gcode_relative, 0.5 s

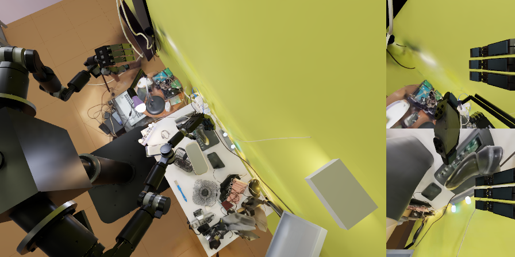R 569 -113 76, 5 -76 -65, -98 8 -18, 81, tips -111 -53 139, -135 -144 137, -109 -163 137, -85 -183 129. L 417 444 295, 78 2 -63, 63 0 78, 65, tips -112 58 136, -123 130 137, -98 150 137, -75 170 130. Camera 393 -329 1278, 13 22 -97, 85 -52 0

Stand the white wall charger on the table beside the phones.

T1 G91 G1 X-3.3 Y2.8 Z7.8 A0.8 B0.7 C-0.7 S80.0
T2 G91 G1 X0.0 Y0.0 Z0.0 A0.0 B0.0 C0.0 S63.7
